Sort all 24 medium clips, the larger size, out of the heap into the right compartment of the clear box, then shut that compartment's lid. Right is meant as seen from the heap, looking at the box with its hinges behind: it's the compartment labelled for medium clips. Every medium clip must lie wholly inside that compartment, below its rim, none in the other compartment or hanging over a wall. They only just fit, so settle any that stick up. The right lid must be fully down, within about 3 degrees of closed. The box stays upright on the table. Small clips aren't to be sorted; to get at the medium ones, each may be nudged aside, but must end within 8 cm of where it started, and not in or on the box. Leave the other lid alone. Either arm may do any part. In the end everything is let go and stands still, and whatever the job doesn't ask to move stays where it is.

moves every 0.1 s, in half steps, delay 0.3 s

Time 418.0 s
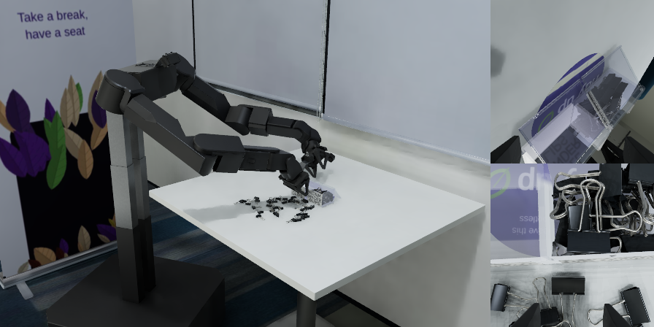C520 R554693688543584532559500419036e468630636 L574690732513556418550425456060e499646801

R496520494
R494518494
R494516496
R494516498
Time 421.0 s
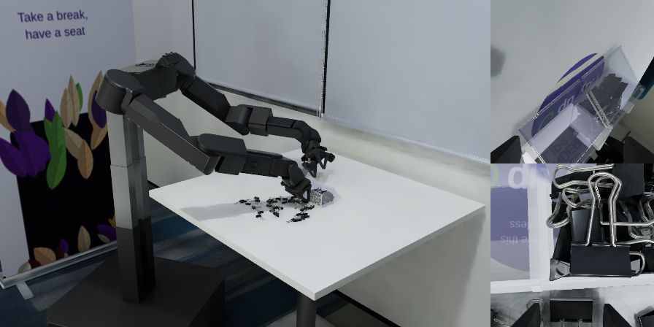C520 R556700690543585531559500419036e470632642 L574690732513556418550425456060e499646801

R500508498
R500506500498500500484
R500504498498500500484
R498504500498500502492
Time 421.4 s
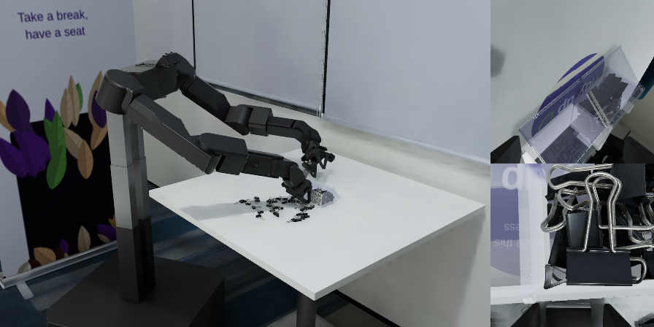C520 R556702690543585531559500419036e471632644 L574690732513556418550425456060e499646801

R500504498
R500504500
R500504498
R498504498500500500506
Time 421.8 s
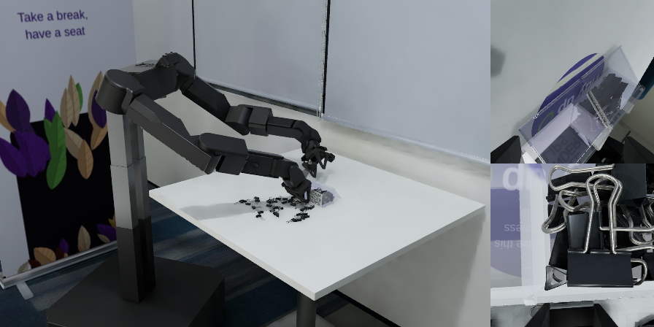C520 R556702690543585531559500419024e471632644 L574690732513556418550425456060e499646801

R498504498
R498504498
R498504498
R498504498
R500504498
R494494494
R489484491
R479454487
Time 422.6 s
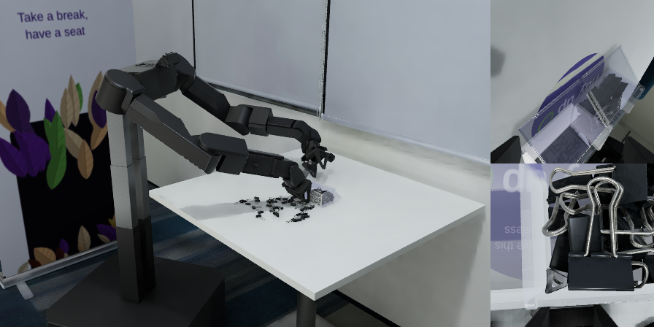C520 R557702690543585531559500419024e471632644 L574690732513556418550425456060e499646801

R479426479
R492400492506498494500
R505390512506498494500
R517410517506496492500
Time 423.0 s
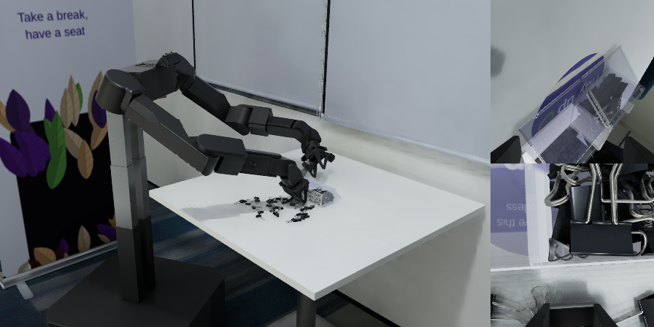C520 R551699686540587528558500419024e469631639 L574690732513556418550425456060e499646801

R519438517505496490500
R508472508504500496500
R506478506
R506478508
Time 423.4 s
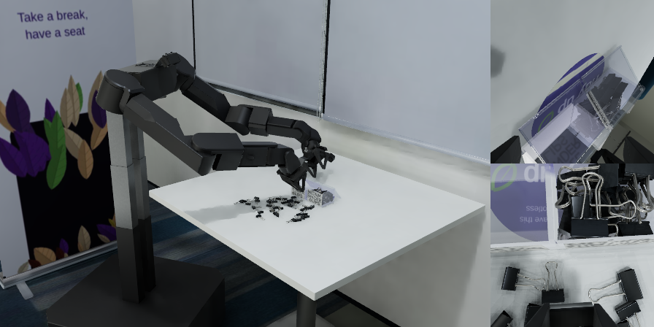C520 R552687686541586529559499419024e467628633 L574690732513556418550425456060e499646801

R506478508
R504482506
R502488504
R502494502
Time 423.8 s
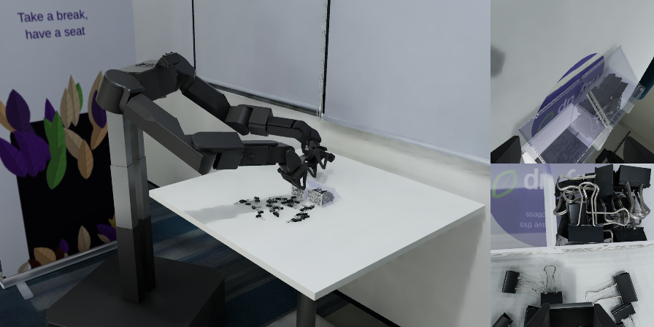C520 R552687687541586530559500419024e467628633 L574690732513556418550425456060e499646801

R502496498
hold
hold
hold
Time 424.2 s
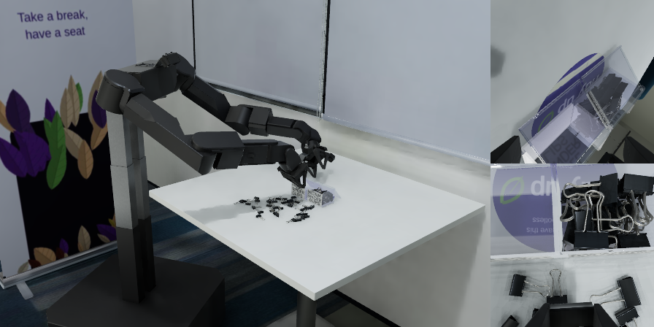C520 R552685688542586531559500419024e467627633 L574690732513556418550425456060e499646801

R510492499493494488500
R520488499487490477500
R522486497483488475500
R518490499483486477500
R518492497483488477500
R516494497483488479500
R508498500487492487500
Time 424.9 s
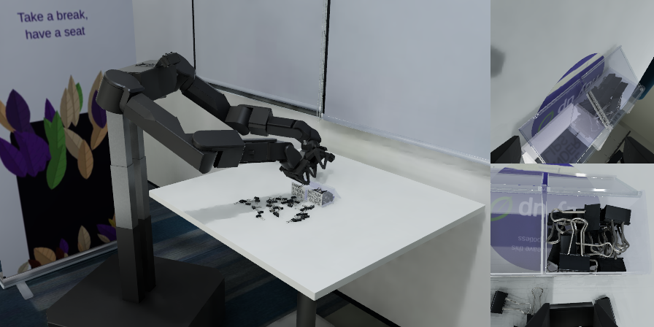C520 R556682688553580528563485423024e467626633 L574690732513556418550425456060e499646801

R508504498492496492500
R512506501494496494500
R514510501492498494500
R516510499492498494500
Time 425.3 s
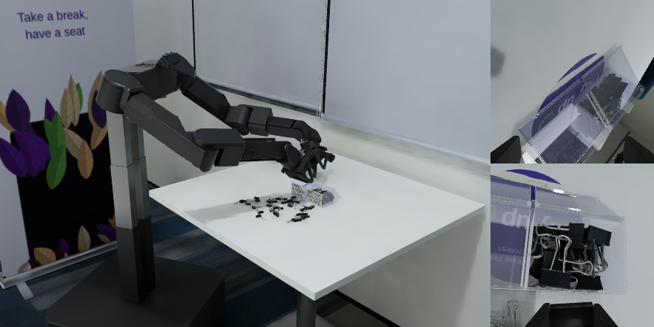C520 R560681688562575525565470430024e468625633 L574690732513556418550425456060e499646801

R513510509494496496500
R512508503494498496500
R508504502
R504504500
